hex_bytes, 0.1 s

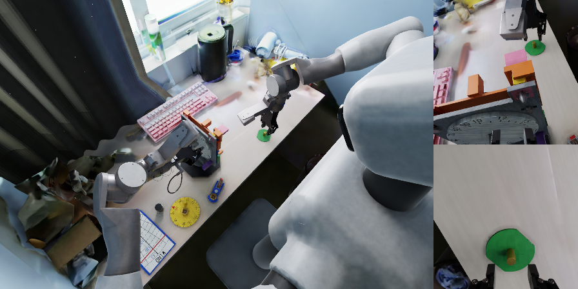R 209 748 531, 1 100 0, -40 0 92, 35. L -58 587 354, 55 52 65, 63 26 -74, 25. Camera 798, 0 85 52, 100 0 0

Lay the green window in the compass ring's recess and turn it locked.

7FD7F77FE80080080080D800800800800800800A12
